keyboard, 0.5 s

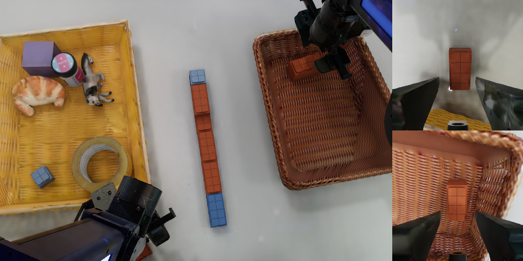R 228 722 347, 0 100 0, -33 0 94, 47. L -110 752 -8, -1 100 -1, -87 -1 -50, 47. Camera 802, 0 97 26, 100 0 0

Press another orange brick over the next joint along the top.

R> f1 x1 L> x1
